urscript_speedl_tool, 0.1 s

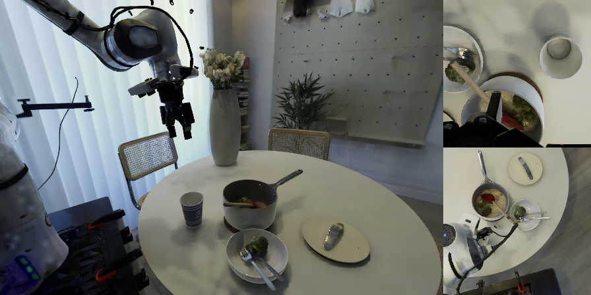R -130 203 623, 13 98 -12, -65 17 74, 83. Camera 559, -1 35 94, 100 2 0

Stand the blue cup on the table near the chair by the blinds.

speedl(in_tool([0.001, 0.042, 0.082, 0.27, 0.32, -0.50]), a=5)
rq_move(0)
